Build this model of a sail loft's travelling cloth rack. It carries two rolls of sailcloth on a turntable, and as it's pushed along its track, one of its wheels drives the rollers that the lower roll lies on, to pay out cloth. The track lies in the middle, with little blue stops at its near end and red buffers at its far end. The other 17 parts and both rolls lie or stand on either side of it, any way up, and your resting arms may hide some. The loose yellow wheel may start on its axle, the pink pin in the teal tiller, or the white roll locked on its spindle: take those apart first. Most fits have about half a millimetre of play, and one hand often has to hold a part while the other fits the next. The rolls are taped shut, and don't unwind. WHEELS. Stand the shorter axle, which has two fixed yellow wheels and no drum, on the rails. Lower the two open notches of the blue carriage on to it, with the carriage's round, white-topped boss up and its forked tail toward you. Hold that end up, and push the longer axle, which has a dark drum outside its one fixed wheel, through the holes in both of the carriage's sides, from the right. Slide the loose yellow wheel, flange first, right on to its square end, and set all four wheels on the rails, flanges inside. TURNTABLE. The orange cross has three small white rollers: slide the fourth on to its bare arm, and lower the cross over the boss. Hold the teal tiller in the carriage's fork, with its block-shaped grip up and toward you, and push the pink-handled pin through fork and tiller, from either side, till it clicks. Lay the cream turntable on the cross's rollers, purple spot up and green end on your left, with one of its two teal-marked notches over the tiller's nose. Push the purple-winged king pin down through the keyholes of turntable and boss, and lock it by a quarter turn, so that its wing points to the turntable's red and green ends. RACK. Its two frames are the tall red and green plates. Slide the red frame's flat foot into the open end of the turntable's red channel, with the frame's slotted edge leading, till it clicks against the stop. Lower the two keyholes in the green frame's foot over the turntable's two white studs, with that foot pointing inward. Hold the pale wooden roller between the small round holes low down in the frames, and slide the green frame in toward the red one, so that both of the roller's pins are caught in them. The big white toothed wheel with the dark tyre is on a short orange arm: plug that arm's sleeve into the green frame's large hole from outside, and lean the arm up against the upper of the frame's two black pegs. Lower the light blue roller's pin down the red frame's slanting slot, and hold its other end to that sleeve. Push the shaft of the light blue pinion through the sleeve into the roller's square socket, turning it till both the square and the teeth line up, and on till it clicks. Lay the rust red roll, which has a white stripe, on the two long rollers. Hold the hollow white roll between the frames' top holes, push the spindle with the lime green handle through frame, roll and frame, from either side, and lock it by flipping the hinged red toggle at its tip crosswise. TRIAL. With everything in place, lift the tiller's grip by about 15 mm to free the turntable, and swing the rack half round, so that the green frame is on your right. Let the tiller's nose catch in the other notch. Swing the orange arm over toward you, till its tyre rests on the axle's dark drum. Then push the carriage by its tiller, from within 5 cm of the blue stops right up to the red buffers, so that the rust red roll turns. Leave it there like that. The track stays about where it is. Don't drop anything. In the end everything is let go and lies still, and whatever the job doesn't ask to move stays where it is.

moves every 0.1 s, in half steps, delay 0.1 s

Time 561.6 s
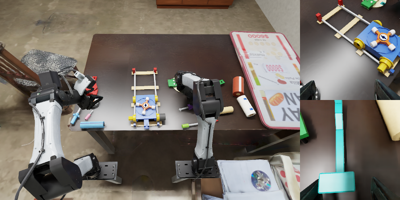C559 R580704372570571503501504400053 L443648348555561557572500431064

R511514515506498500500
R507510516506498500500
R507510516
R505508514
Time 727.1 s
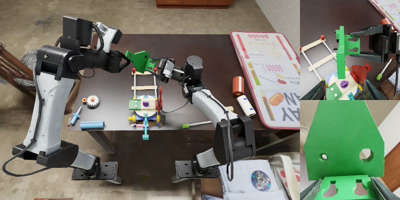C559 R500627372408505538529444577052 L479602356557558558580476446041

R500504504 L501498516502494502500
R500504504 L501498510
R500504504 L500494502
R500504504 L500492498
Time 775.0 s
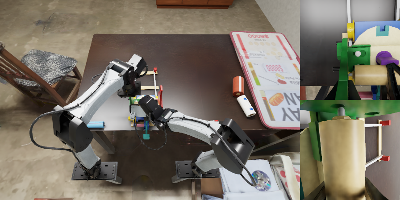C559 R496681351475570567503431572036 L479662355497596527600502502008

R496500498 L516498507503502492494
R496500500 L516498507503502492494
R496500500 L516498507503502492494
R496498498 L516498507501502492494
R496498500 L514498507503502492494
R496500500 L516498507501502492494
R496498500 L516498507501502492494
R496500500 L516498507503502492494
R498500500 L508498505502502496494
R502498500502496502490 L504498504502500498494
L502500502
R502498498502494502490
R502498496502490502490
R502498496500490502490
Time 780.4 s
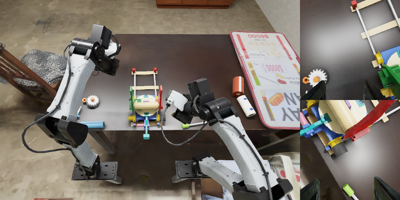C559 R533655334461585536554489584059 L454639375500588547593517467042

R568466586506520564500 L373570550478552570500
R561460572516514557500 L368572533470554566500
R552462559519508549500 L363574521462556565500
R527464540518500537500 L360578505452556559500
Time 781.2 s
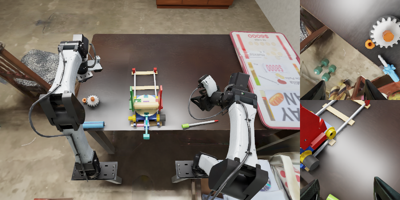C559 R554651347447568551572504569059 L408663378463592515547532418042

R485486511505490514500 L423578463430560531500
R485486509505492514500 L503576478444558530500
R485486509505492512500 L564574494458554529500
R489488509503494510500 L612572501474552532500
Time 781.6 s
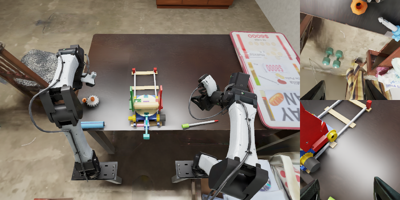C559 R553650348445566551571505570059 L401676370451587495520506402042

R492488506503496508500 L635564507488548531500
R494490504502496506500 L616550499498540530500
R498488502 L592532496508530528500
R500490502 L558514498515518521500
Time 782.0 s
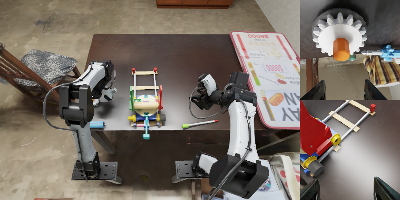C559 R551649349441563550569507572059 L422689367438579500492493401042

R502496502 L538498502517510515500
L519484509519504509500
R502504498 L511478509516500505500
R502504498 L506478506514500501500
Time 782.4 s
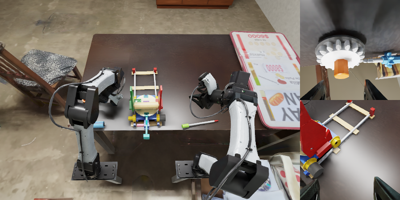C559 R551649349441563551569507572059 L426692367434575504487495401042

L508478503512500501500
L508478503512500499500
L508478503512500499500
L508480503510500499500
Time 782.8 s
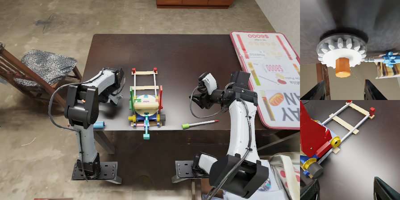C559 R552649349441563551569507572059 L426690367434575506488497401042

L506488502506500500500
L504498500
hold
hold
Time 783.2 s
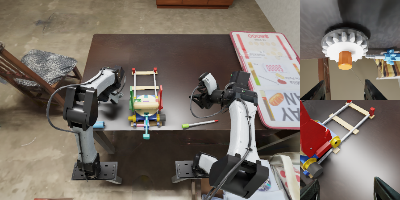C559 R552649349441563551569507572059 L427689367434575509488500401042

hold
L490510501
L478520503500498500500
L466530506
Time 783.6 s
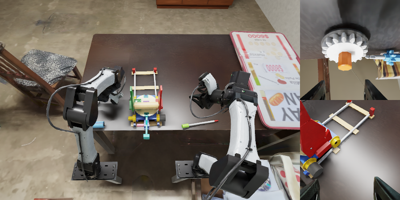C559 R552649349441563551569507572059 L427690367434575509488501401042

L462532508
L459530511500498500500
L465528510
L473526512
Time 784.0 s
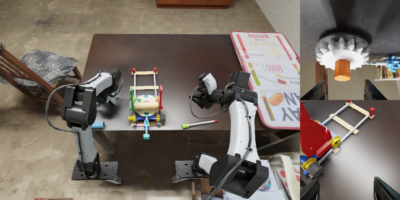C559 R552649349441563551569507572059 L422693368434575509490503401042

L476526508
L476524508
L480522505
L478522503494500502500
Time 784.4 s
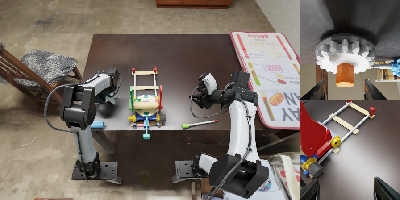C559 R552649349441563551569507572059 L420695369434575510489504401042

L478526501494500502500
L478528499492500503500
L480528499492500501500
L484524499492502501500
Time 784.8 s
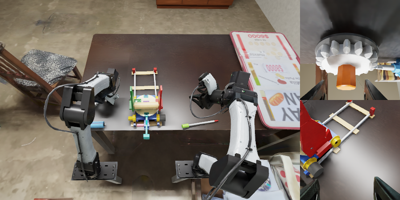C559 R552649349441563551569507572059 L419696369434574511490505401042

L486524499492502501500
L486522497490502501500
L488520499492500501500
L488518499492500501500
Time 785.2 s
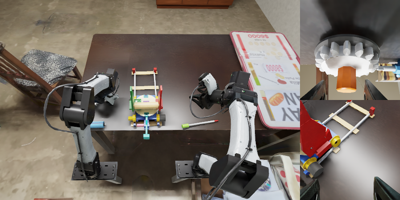C559 R552649349441563551569507572059 L419696369434574511489505401042

L490518499492500501500
L494516500494500500500
L498508502
hold
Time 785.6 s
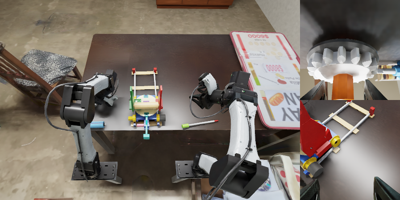C559 R552649349441563551569507572059 L417699368433574508489501401042

L500496504
L500496504
L502496504
L500496504
L500496504
L502498504
L500498502
hold
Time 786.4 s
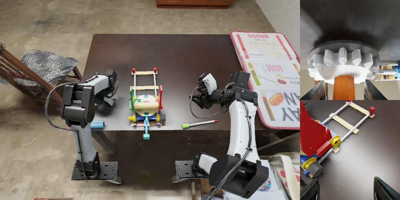C559 R552649349441563551569507572059 L417699369434574508489501401042

hold
hold
L500500500500500500460
L500500500500500500460
L500500500500500500480
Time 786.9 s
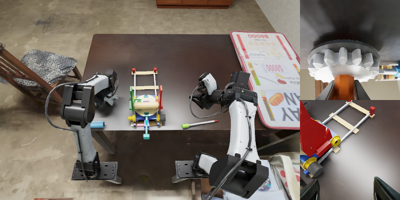C559 R552649349441563550569507572059 L417699369434574508489501401019

L500500500500500500482
L500500500500500500482
L500500500500500500482
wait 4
L500484500
L500468500
L502442500500500498490
L502418496498500496490
L511398485499502482490
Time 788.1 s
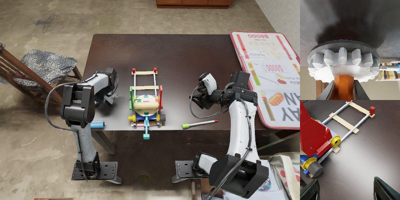C559 R552649349441563550569507572059 L417695371434574509489502401019

L521384479498502466490
L538372466500506444490
L555368458501510428490
L573408443495514416490
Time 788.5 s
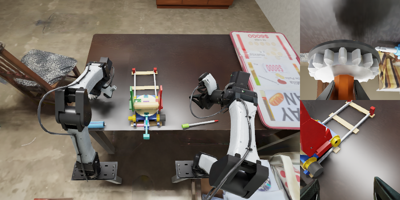C559 R552649349441563550569507572059 L420678372450586513490509401019

L588448434488518409490
L602496431484522403490
L610522435483522399490
L617522442489520394490
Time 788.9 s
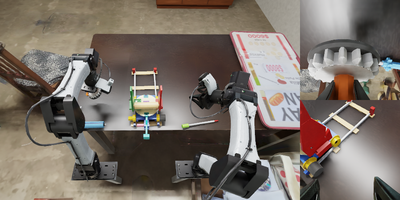C559 R552649349441563550569507572059 L429674366488599510489509401019

L623514444495520392490
L621490456505516391490
L622468468515514391490
L613444481525508390490
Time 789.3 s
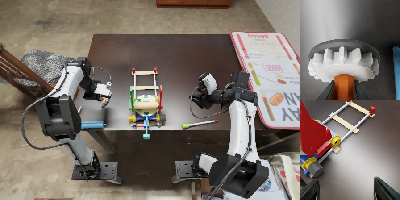C559 R552649349441563550569507572059 L440680357533594503489507401019

L607430487531506388490
L596416492533502394490
L588408496536500400490
L584410501533500418490
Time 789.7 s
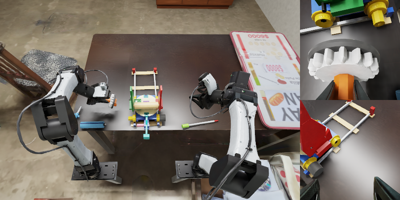C559 R552649349441563550569507572059 L450677355569571510495518402019

L582416499530500434490
L574428499523500452490
L566438498518500465490
L554446497512502471490
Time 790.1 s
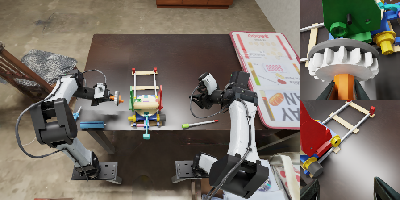C559 R552649349441563550569507572059 L457672356581557517500528404019

L542454495508502475490
L532458492507500478490
L531458490505502478490
L531460488505502478490
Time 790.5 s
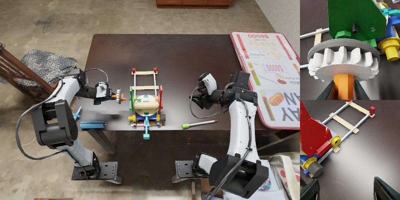C559 R552649349441563550569507572059 L458671357581556518501529404019

L531458486505502478490
L527462488505502480490
L522468493505502482490
L514480497503502486490
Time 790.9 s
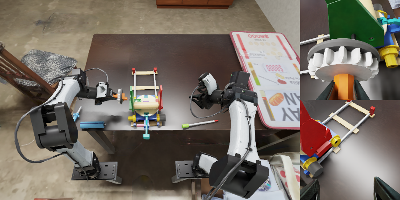C559 R552649349441563550569507572059 L461667356584551519502531405019

L508490499501500490490
L504496500
hold
hold
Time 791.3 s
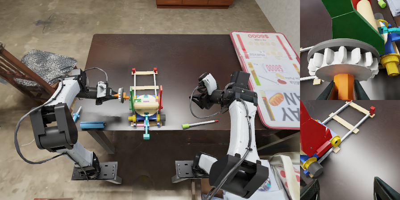C559 R552649349441563550569507572059 L462666356587546519504531405019

hold
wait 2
L502502498502500504490
L504504498502498506490
L506506498504498506490
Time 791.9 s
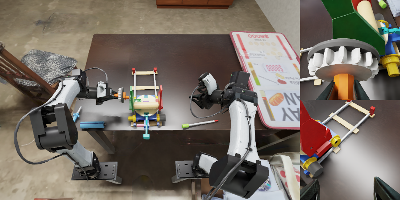C559 R552649349441563550569507572059 L462666355587546519504532405019

L506506500505496508490
L502508504503496508490
L500508506503498508490
L497510508500498506490
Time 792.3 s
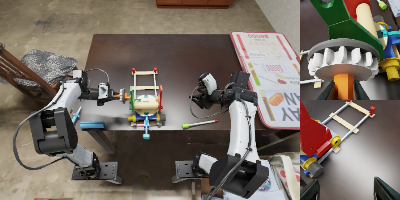C559 R552649349441563550569507572059 L464665354586546521504534406019

L496510506500498506490
L496512504500498506490
L496512504498498506490
L496510502500500506490
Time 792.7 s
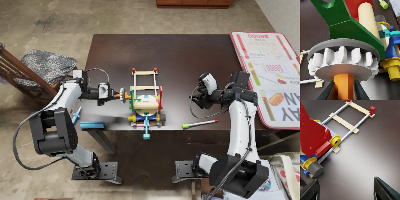C559 R552649349441563550569507572059 L464666355586546521505534406019

L496508502500500506490
L496506502
L496506502
L498504502
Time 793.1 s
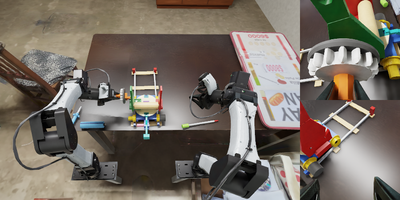C559 R552649349441563550569507572059 L464666355585548521504534406019

hold
hold
hold
hold
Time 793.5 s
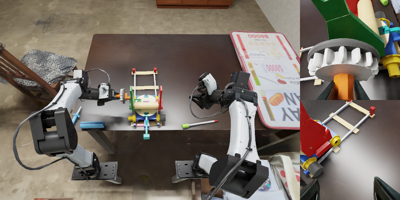C559 R552649349441563550569507572059 L464667355585548521504534406019

L502498502
L502498502500504498490
L502498504
L502498506500504496490
L504500506496504496490
L506502506494502494490
L510500503494502494490
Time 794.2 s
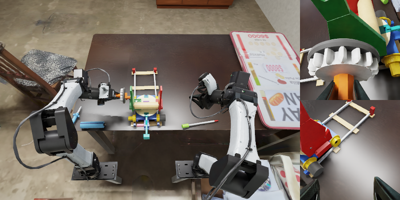C559 R552649349441563550569507572059 L464667356585548521502536407019

L512498501496502494490
L512498501496500496490
L510498503
L512500501494498496490
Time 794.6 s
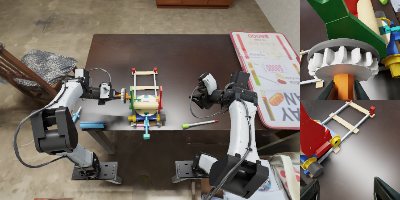C559 R552649349441563550569507572059 L465667356585548520502536407019

L514500501494500496490
L514500499494500496490
L514500497
L512500497
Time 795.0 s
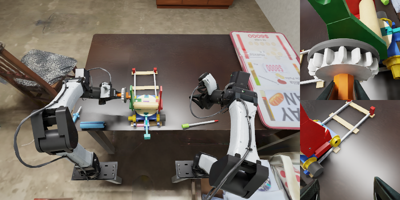C559 R552649349441563550569507572059 L465667356585548521503535406019

L512500497
L514500495
L512500495
L512500495
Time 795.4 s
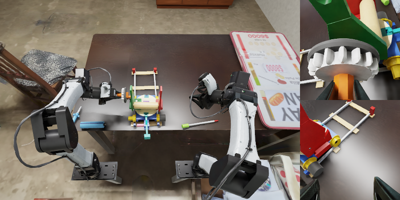C559 R552649349441563550569507572059 L465667356585548521503534406019

L512500495
L512500495
L512500495
L512502495
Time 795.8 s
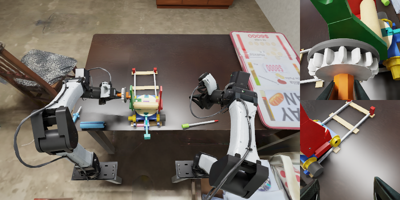C559 R552649349441563550569507572059 L465667357585548521504534406019

L512500495
L512500495
L506500498
L502498500
L502498502500506498490
L502498502500508498490
L500500504498510498490
L496500504496508498490
L494500502496508498490
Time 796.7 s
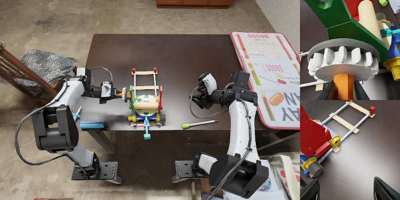C559 R552649349441563550569507572059 L466667357586548517500534406019

L496502502496506496490
hold
L498502500496500496490
L500500500
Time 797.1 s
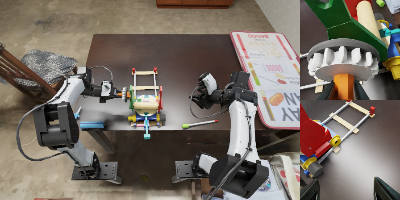C559 R552649349441563550569507572059 L467667357586548515497535406019

L500502500
L500502500
L498504502496496500490
L498504502
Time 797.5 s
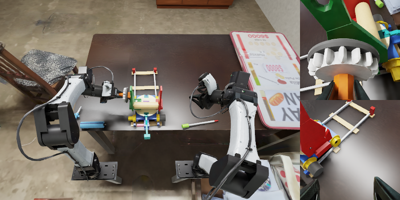C559 R552649349441563550569507572059 L468667357586548514497534406019

L496504502
L492504501
L490504501
L490504501
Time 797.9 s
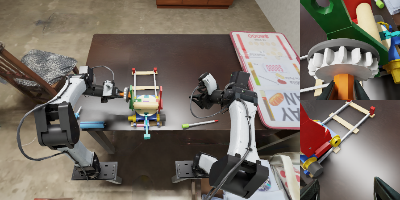C559 R552649349441563550569507572059 L468667357586548514497534406019

L490504501
L492504499
L494504498
L496504498
L496504498
L496504498
L496504498
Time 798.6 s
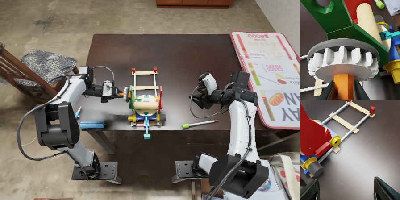C559 R552649349441563550569507572059 L468667357587548515497534406019

L496502498
L496502498
L496502498
L496502498
L498502498
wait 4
L504502498502500500490
L510502495506500500490
L510502495508498499490
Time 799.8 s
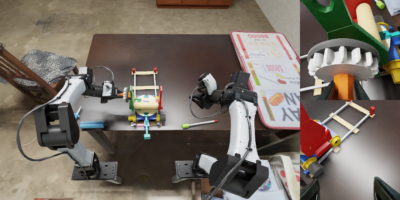C559 R552649349441563550569507572059 L468667356587548516498534406019

L512504497510498499490
L508504501512498497490
L506506502516500497490
L504506502518500497490
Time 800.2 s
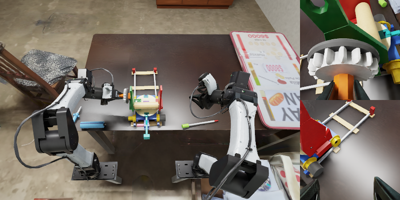C559 R552649349441563550569507572059 L468667355586547520500539408019

L506506502518502497490
L506504504512502497490
L506504506508502497490
L506504506
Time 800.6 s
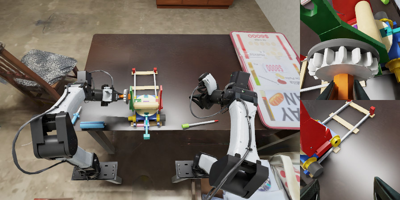C559 R552649349441563550569507572059 L468667355586546523500545411019

L506502506
L506502504
L506502504
L506502502
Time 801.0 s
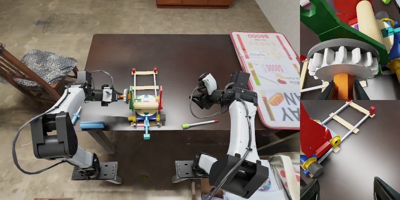C559 R552649349441563550569507572059 L468667355586545524501545411019

L504502502
hold
hold
hold
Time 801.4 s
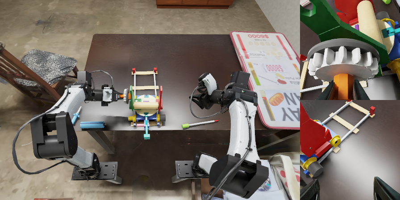C559 R552649349441563550569507572059 L468667355586545524501546411019

hold
L502502502500502500526
L502502502500502500526
L502502502500502500521
hold
L502496500
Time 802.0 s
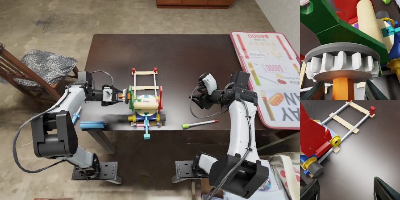C559 R552649349441563550569507572059 L468668355586545523501544410044

L502496500
L502496500
L502496500
R487494509498496498500 L500496500
R475488520498490498500 L500496500
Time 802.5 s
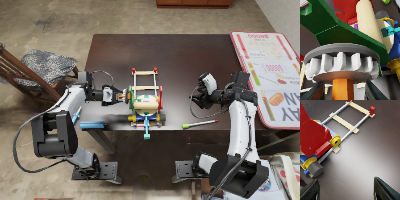C559 R552649349441563550569507572059 L468668355586545523500545411044

R443470544496480496500 L486488497
R414454566494474494500 L472482496500496500500
R390448571494472492500 L459474491
R382454566492474493500 L451468487496496498500
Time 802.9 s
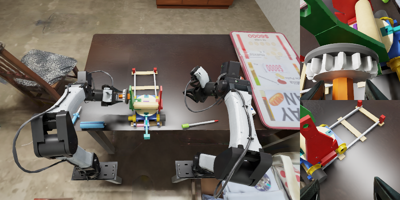C559 R538643357435565540556506582059 L466668355586545524500547412044

R383466552490480493500 L449466487490492501500
R387476543490482493500 L451468485482488501500
R382482532491484491500 L445474487464472506500
R375484526491484491500 L437478492451458511500
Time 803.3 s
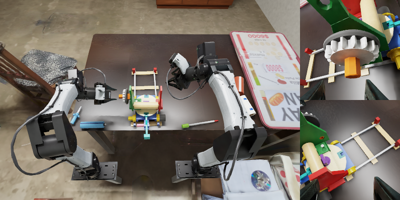C559 R518638364432568528543506590059 L459663355584548527503545411044

R365488515494484492500 L428476495441442514500
R358492507494484492500 L421470493437432516500
R355498495495486492500 L415462485439422516500
R355498491495486492500 L411456482441416516500
